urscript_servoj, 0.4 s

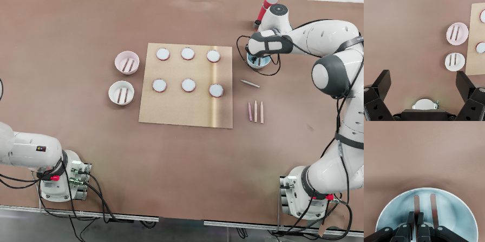R joints 16 38 2 -106 -2 144 31, 608 -327 15, 0 -1 -100, -20 -98 1, 8. L joints -2 -2 -1 -91 -1 89 1, 539 501 478, -2 -3 -100, -7 -100 3, 88. Camera -150 0 1206, 31 2 -95, 7 -100 1
servoj([0.2729, 0.6552, 0.0414, -1.8553, -0.0292, 2.5146, 0.5365]) # right
rq_move(231) # right
servoj([-0.0359, -0.0285, -0.0190, -1.5934, -0.0222, 1.5488, 0.0138]) # left
rq_move(0) # left

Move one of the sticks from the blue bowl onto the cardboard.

servoj([0.2621, 0.5998, 0.0523, -1.8658, -0.0164, 2.4642, 0.5253]) # right
rq_move(255) # right
